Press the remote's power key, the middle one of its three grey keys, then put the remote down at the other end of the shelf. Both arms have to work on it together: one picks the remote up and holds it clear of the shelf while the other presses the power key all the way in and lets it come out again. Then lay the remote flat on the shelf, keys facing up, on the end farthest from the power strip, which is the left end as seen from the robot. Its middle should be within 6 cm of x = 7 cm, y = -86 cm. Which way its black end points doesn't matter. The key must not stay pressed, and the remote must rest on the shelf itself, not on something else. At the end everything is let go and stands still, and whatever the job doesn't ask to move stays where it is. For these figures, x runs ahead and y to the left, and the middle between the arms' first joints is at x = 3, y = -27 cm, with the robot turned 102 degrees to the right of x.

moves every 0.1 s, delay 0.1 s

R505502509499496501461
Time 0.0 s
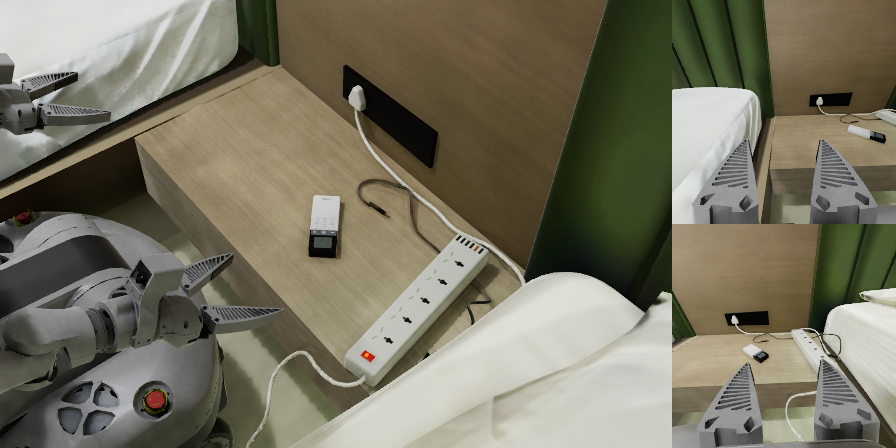C549 R479743433573538557562499421119e343693350 L398736536573535559561504421119e269685435

R510505518498492501460
R516505527497488501479
R519506532497486502500
R517504529497488501500
R518504529497488501500
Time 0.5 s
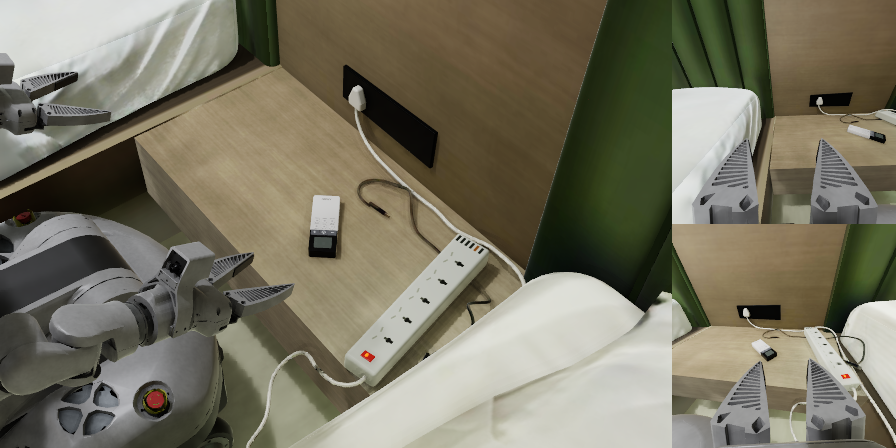C549 R485747444560544567575497434079e360711349 L398736536573535559561504421119e269685435

R518507531497487502500
R517505527497489501500
R518505526497489501500
R518509529496487501500
R518507525497488501500
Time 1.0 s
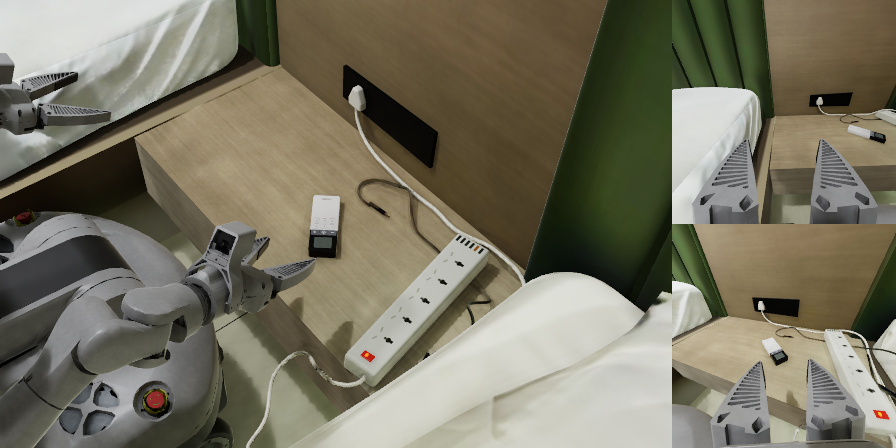C549 R492752458543551575588497452079e388726350 L398736536573535559561504421119e269685435

R516508526497488501500
R516512529496487502500
R514510526497489501500
R515510524497489501500
R512512526497487501500
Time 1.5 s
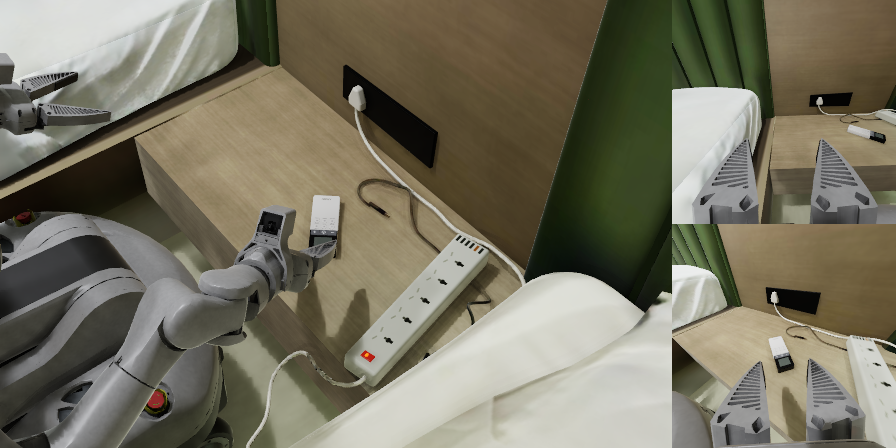C549 R497759471524556579596499472079e414729354 L398736536573535559561504421119e269685435

R515510523497489500500
R512503514499494499500
R508503511499495500500
R503507512499494501500
R505506511499494500500
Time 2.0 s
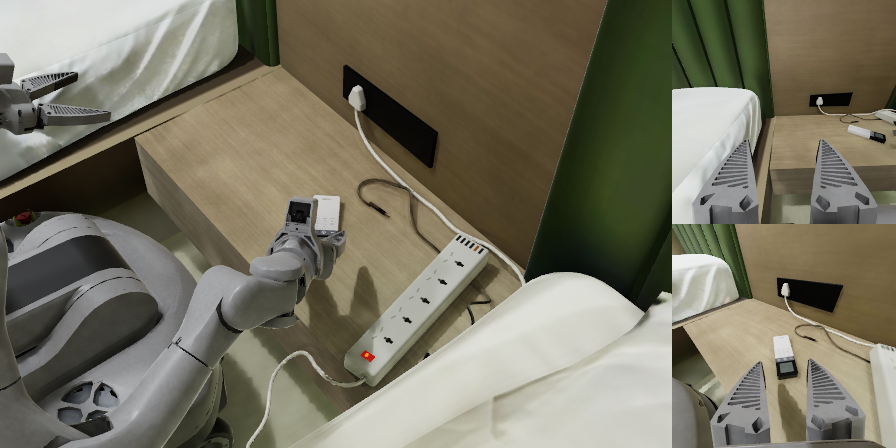C549 R501764479512560579599500485079e429727357 L398736536573535559561504421119e269685435

R504505509499495500500
R504504507499496500500
R504503506
R504502505500498499500
R502502505500497499500
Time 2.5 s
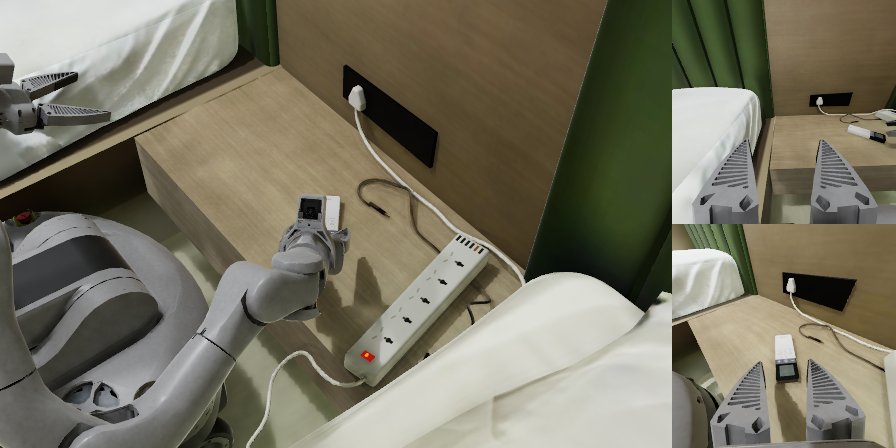C549 R501767482507561579600500491079e435726360 L398736536573535559561504421119e269685435

R502502505
R503503505499498500500
R502502504
R503499502
hold
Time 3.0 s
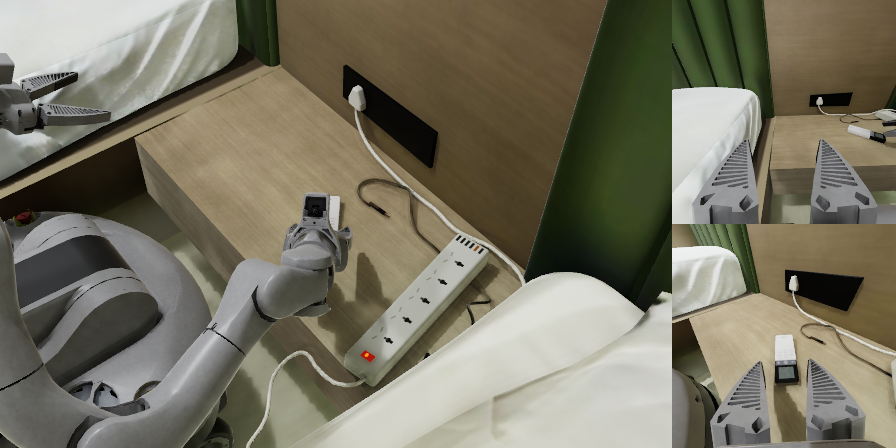C549 R502768484505562579600500494079e437726362 L398736536573535559561504421119e269685435

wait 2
R500510504
R501519507
R502521510
R503520510
R502513507
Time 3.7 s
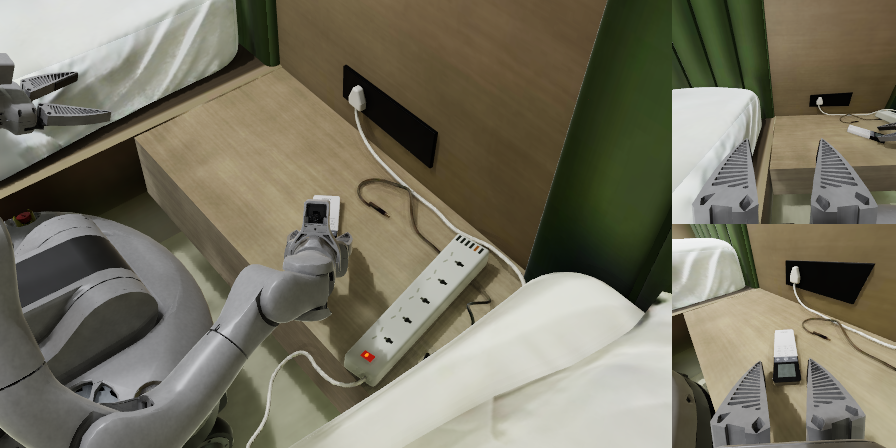C549 R502777486504562578600500495079e436727364 L398736536573535559561504421119e269685435

R502507504
R501502502501499499460
R501500501501499500460
R500499501500500500460
R500500501500500500460
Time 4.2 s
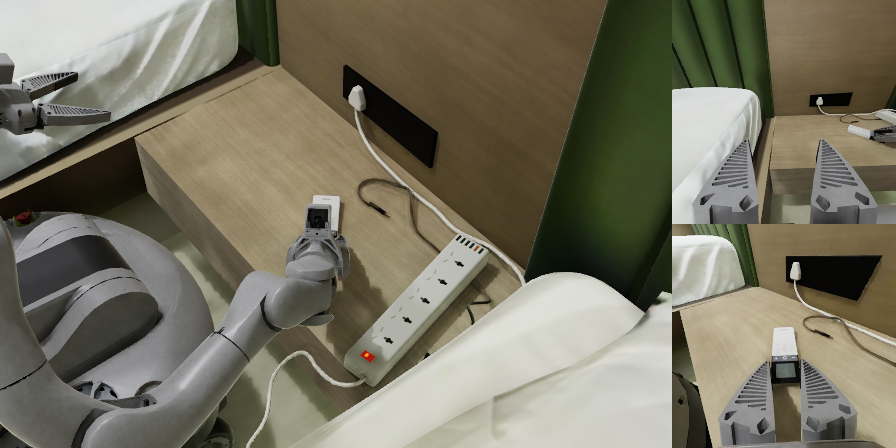C549 R503779487504561579600500495052e436727365 L398736536573535559561504421119e269685435

R500500500500500500460
R500500500500500500460
R498487502 L511501496499502501460
R496475504 L522503492499503501460
R490470511502498498490 L530503491499504501460
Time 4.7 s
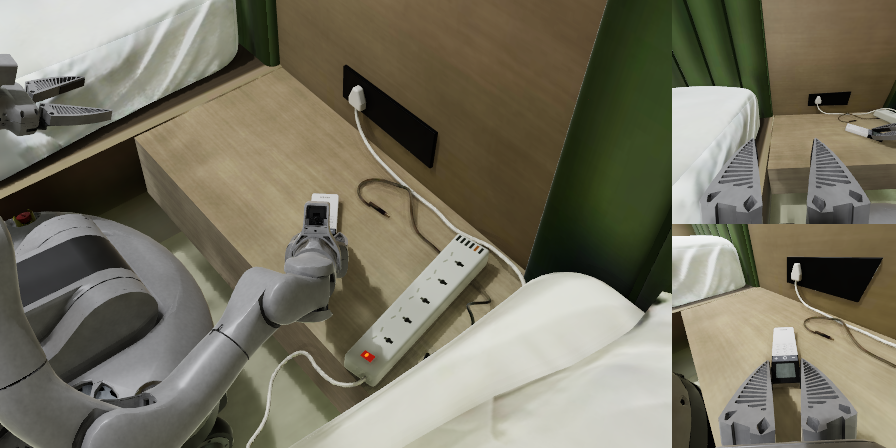C549 R502775488504562579600500495052e436727365 L402737534574536557560503420074e270689438

R483472517505495497490 L533503491499504502460
R480474519506494497490 L534502491499505502460
R485484513504496498490 L522499495500503501460
R482489515504496498490 L521500496500503501475
R475491521505494497490 L527503493500504502495
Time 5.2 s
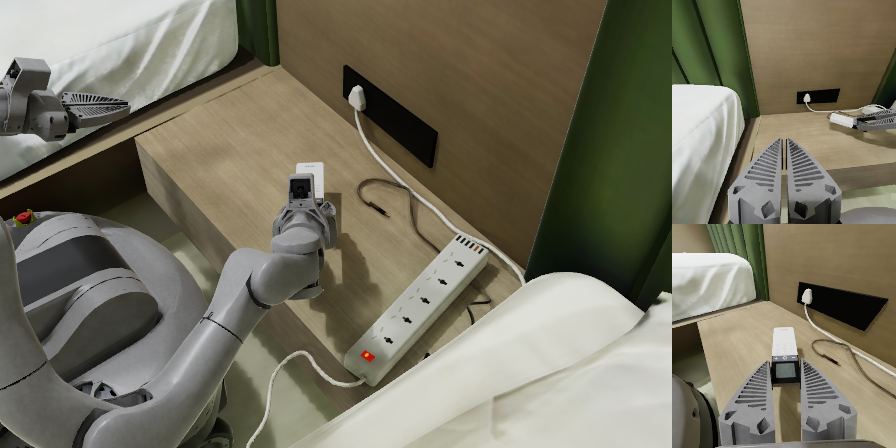C549 R494764496501556583600495503052e436727365 L415739530576540551554503416000e275704447

R472489525506493496490 L533503492500504502500
R482492516504495498490 L522500496
R482494517504495498490 L521503498500503501500
R477494522505494496490 L527507495499504502500
R473493527507494496490 L533507493499504502500
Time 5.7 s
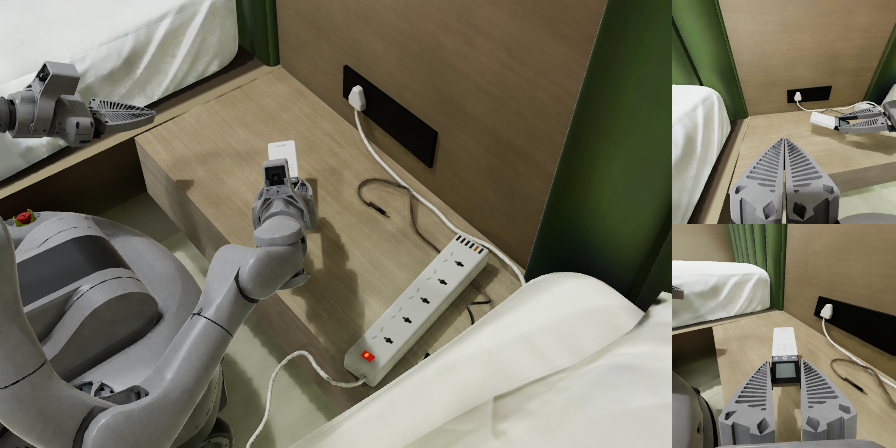C549 R482761506494549587599489513052e433729367 L429742526578543545549503413000e285718457

R484494518505496497490 L522502497
R484496517504496497490 L521504499500503501500
R479496522505494496490 L527509497499504502500
R475495525506493496490 L531510496499504502500
R485495518505496497490 L522505498499503501500
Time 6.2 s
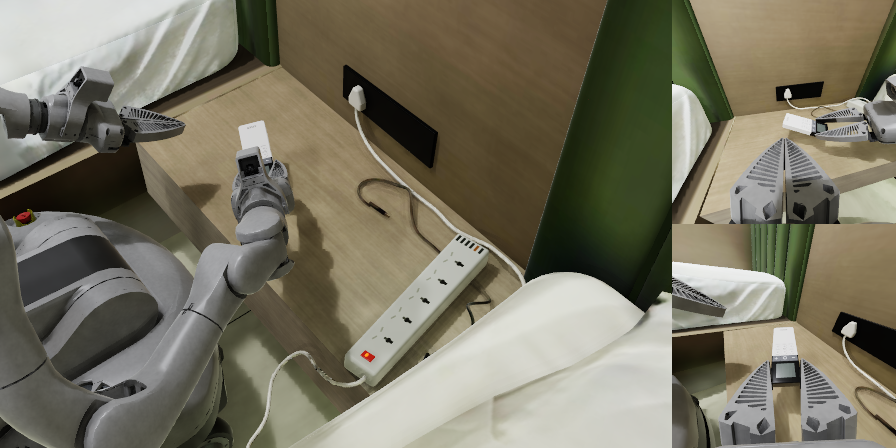C549 R471760516488543590596482521052e431731370 L442746523580546539543503410000e298728466

R488496515504497498490 L516506501499502500500
R487498515504497498490 L515509501499503501500
R488498514504497498490 L514509502
R490497511503497498490 L511507502
R493497509502498498490 L510506500499502500500
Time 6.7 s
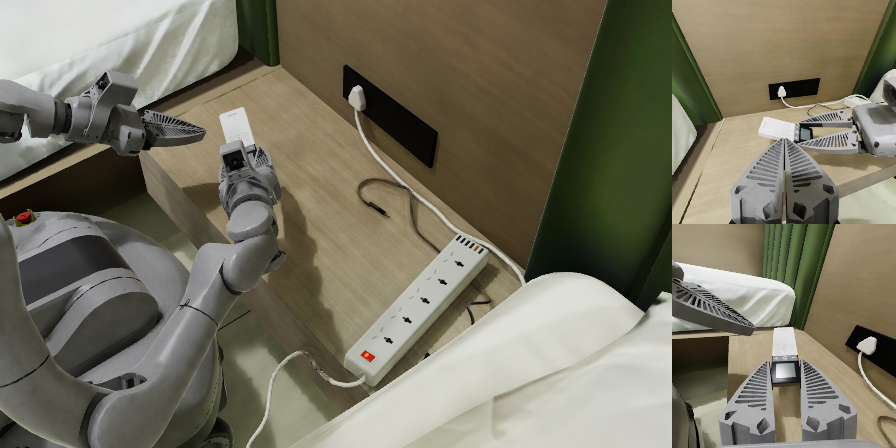C549 R465760522485538591594478525052e429732373 L448750524580548536540502408000e305732471

R494497508 L509503501
R495498507502499499490 L506502502
R496498506 L505502500
R496498505502499499490 L506502500500501500500
R496498505 L506502500
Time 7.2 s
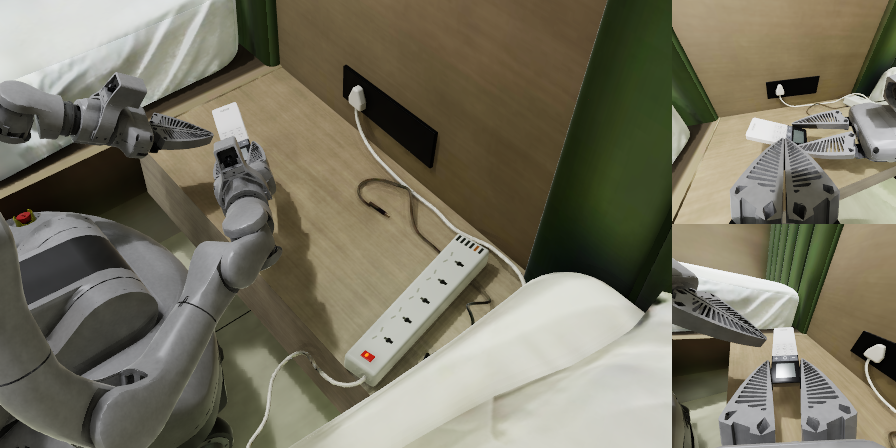C549 R462759525483536592593476527052e429733375 L451752525580548535539502408000e307733473

R496499505501499499490 L505502499
R497498504 L504502498
R499498502 L504500498
R500498501 L502499499
R499498501 L501499500
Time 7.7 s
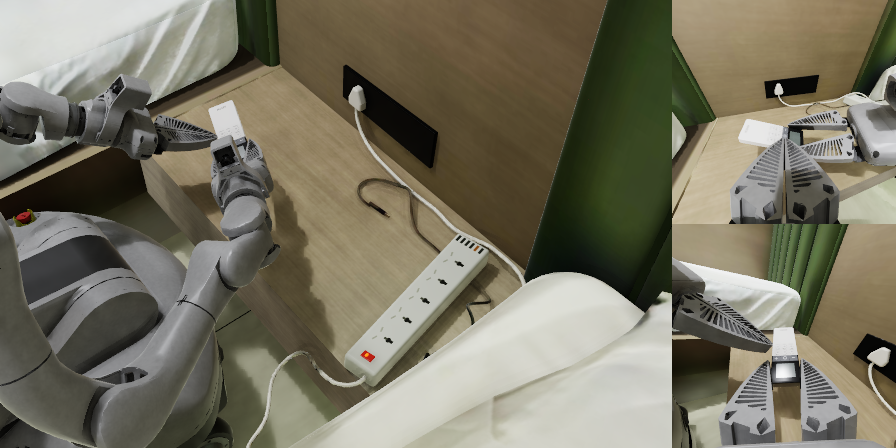C549 R461760526483536592593475527052e429733375 L452753525581548534538502408000e309733474

R499498501
R500498501
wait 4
L509498502
L517496504
L513497503
L511500505
L511503504
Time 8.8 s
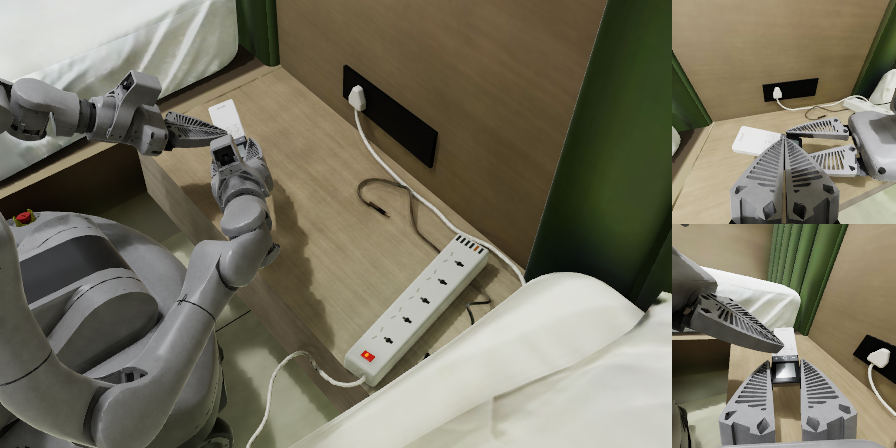C549 R461759526483536592593475527052e429733375 L458751526581548534538501407000e314735476

L511502504
L506504504
L502506504
L501505503
L500505503
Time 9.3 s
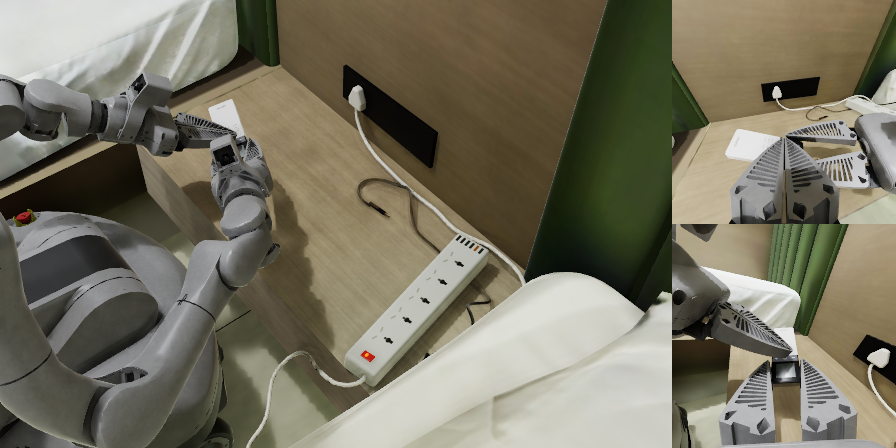C549 R461759526483536592593475527052e429733375 L461753527581548534538502407000e317735478

L500505503
L500506502
L500506501
L500507501
L499506501
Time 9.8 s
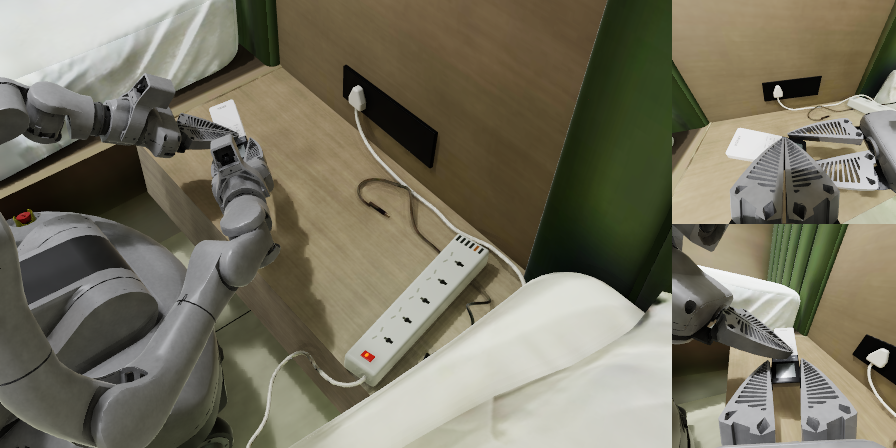C549 R461759526483536592593474527052e429733375 L462755528581547534538502408000e317735477

L498504500
L498503500
L498503500
L498503500
L498503500
L499503500
L499502500
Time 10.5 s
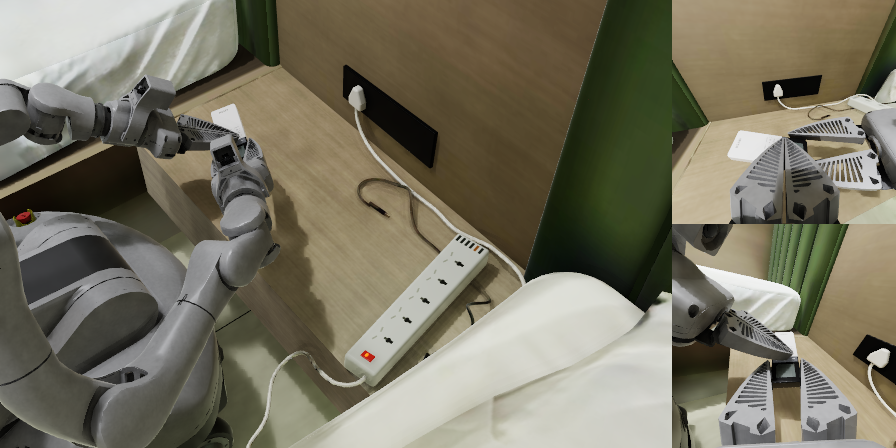C549 R461759526483536592593474527052e429733375 L461756528581548534538502408000e316735477

L499502500
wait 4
L494492499500501500500
L489483497501501498500
R498502508498500503490 L482475500502500496500
R496503516496501505490 L476473502502500494500
R497505515495502505490 L479476502501501495500
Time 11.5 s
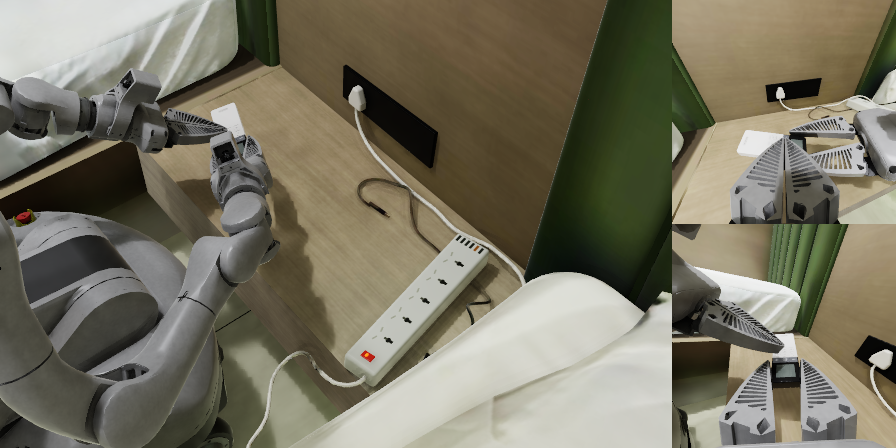C549 R460759529482537591594478527052e429733379 L454749529582545535538502408000e309733475

R497512518493503507490 L478480504501501495500
R495521523490503509490 L474481510502500494500
R496520521491503509490 L477484508502500495500
R500524514493503507490 L482488505502501496500
R499534508493502507490 L485488506501501496500
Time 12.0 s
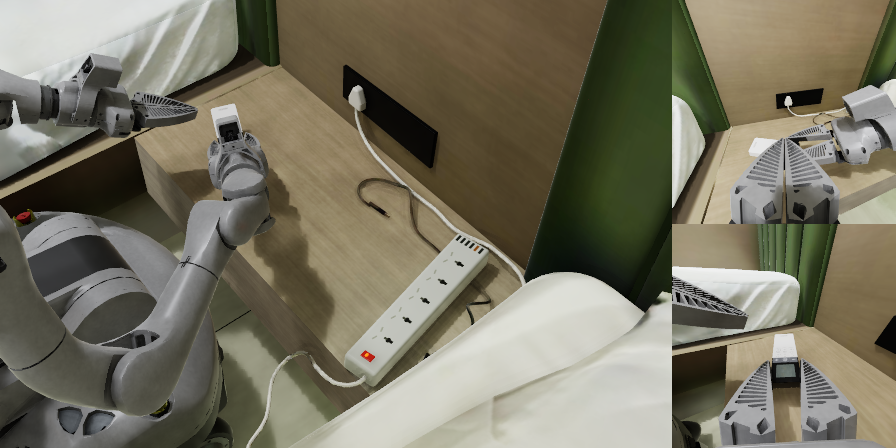C549 R457767538481545587597493525052e430733390 L442743534585538536538502408000e296727470

R499532505494502506490 L489490504501501497500
R500522502497501503490 L496492501
R499517500 L501493499
R500511499 L502493499
R500508499 L502493499
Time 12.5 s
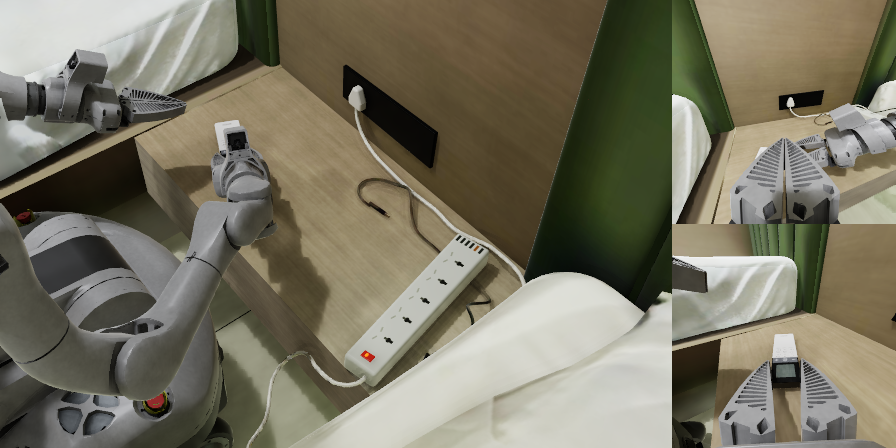C549 R457777540479548585597499524052e430733395 L438742535586537536538502407000e291724468

R500506498499500500528 L503493500
R499505498499500500528 L503493500
R499504498499500500526 L502495500
R499504498499500500506 L501496500
R499505498 L501498500
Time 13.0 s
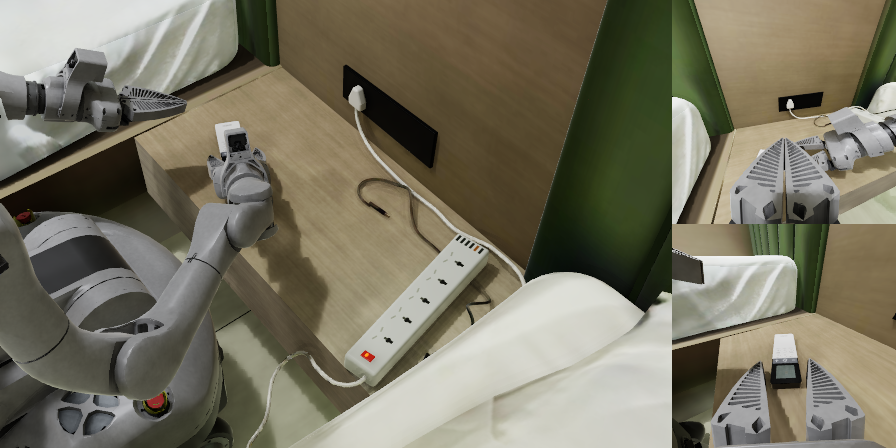C549 R457777540479548585597499524078e430733395 L439741535586536535537502407000e291724468

R499505498
R500504498
R500494497
R500484496
R503474491
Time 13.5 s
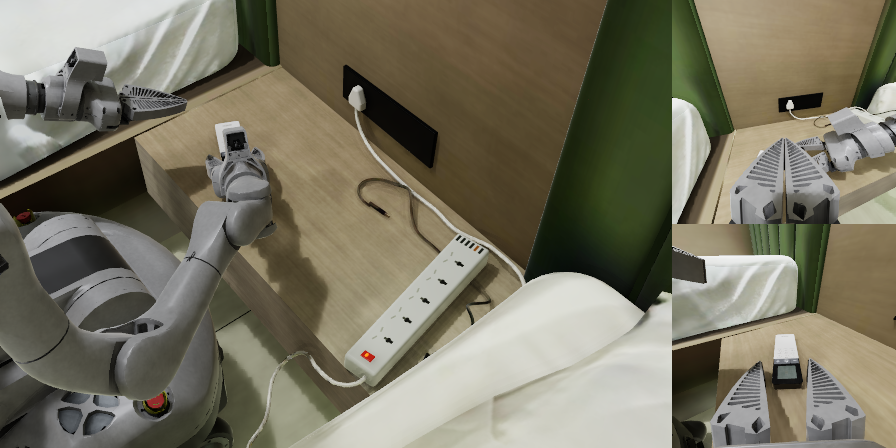C549 R457775539479549585597499524079e430733394 L439741535586536535537502407000e291724468

R504474487
R503477486
R502488491
R502492491
R502491490
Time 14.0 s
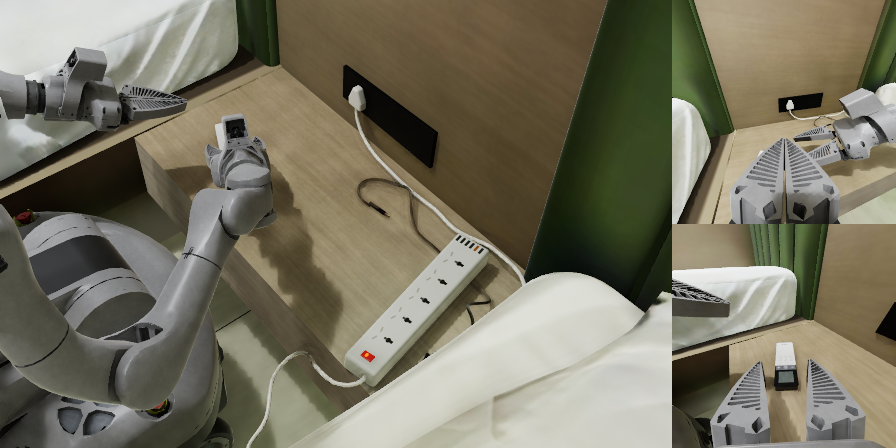C549 R458765535480549585597499524079e432733391 L439740535586536535537502407000e291724468

R503491489
R502493491
R501494492
R501495494
R501496494
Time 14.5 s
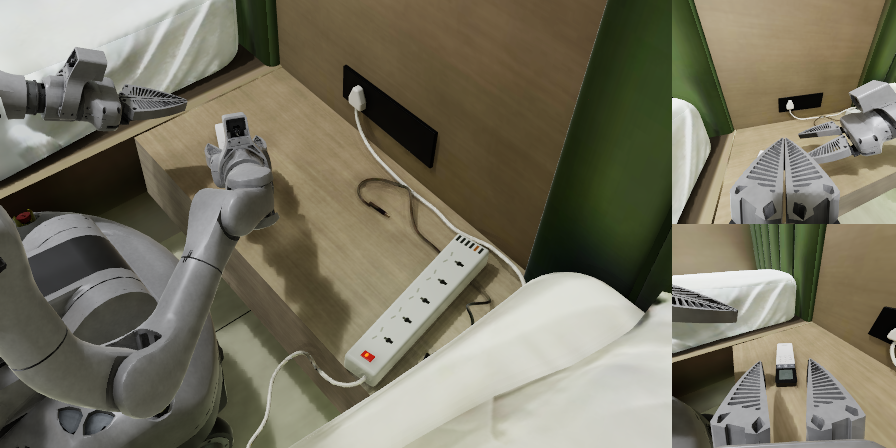C549 R459761531480549585597499524079e433732388 L439741535586536535537502407000e291724468

R501496495
R501496495
R501496495
R501498496
R501499497
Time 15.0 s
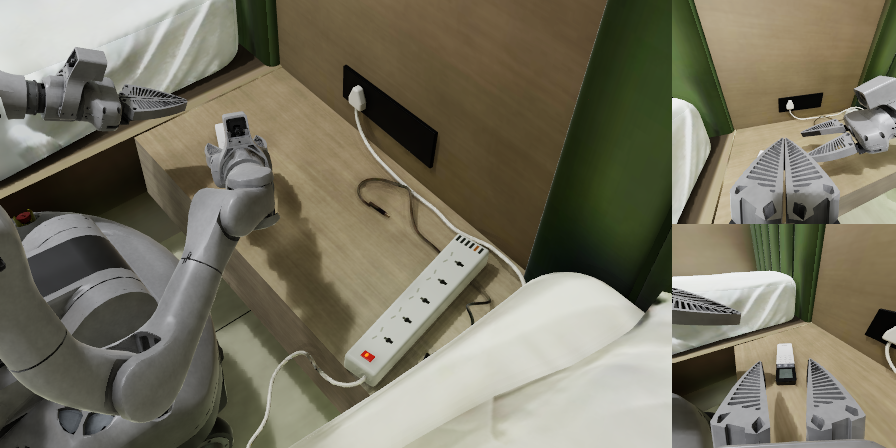C549 R460760529480549585597499524079e433732387 L439741535586536535537502407000e291724468

R501499498
hold
hold
hold
hold
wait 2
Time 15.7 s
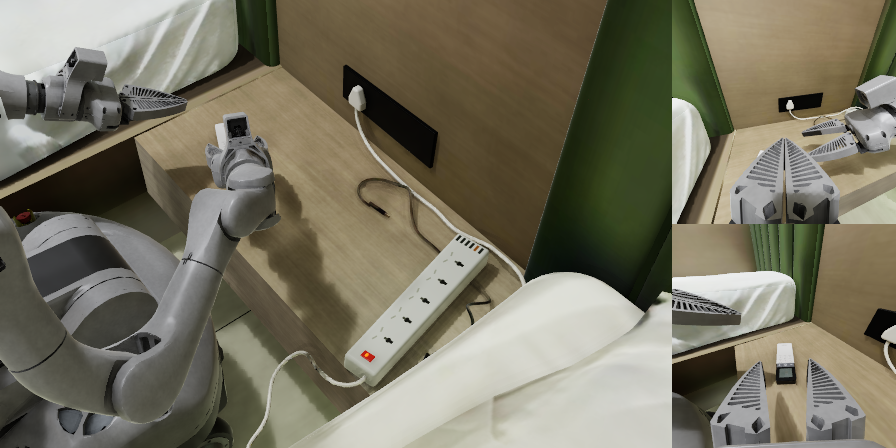C549 R460760529480549585597499524079e433732387 L439741535586536535537502407000e291724468

hold
hold
hold
hold
hold
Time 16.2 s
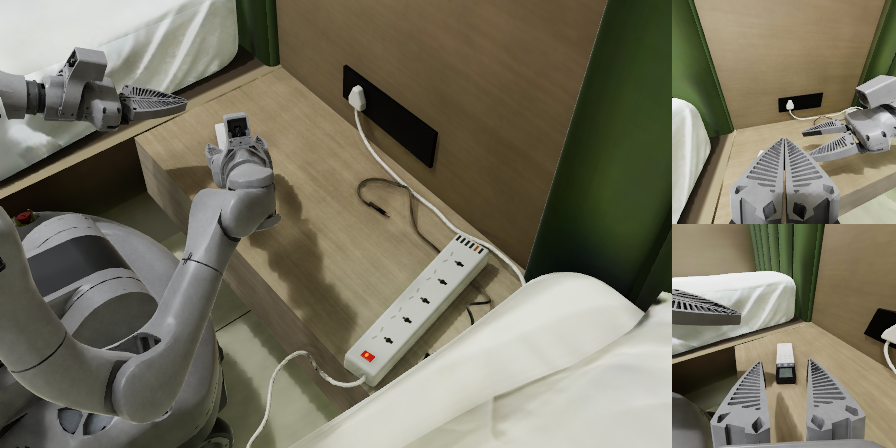C549 R460760529479549585597500524079e433732387 L439741535586536535537502407000e291724468

hold
hold
hold
hold
hold
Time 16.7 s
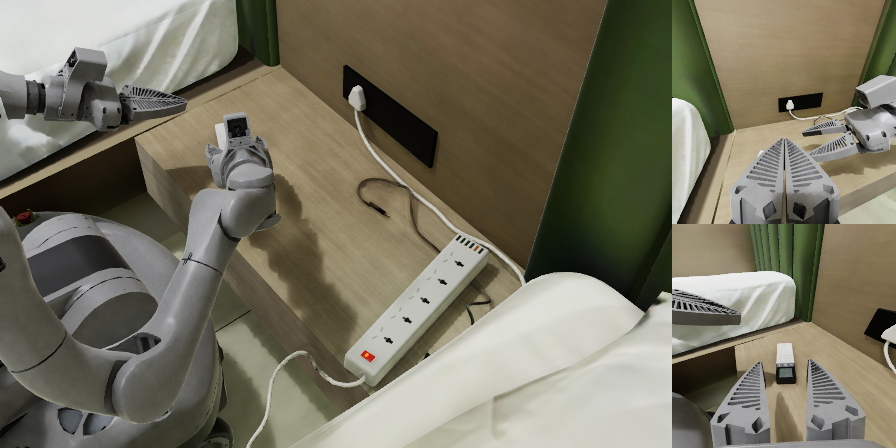C549 R460760529479549585597500524079e433732387 L439741535586536535537502407000e291724468

done
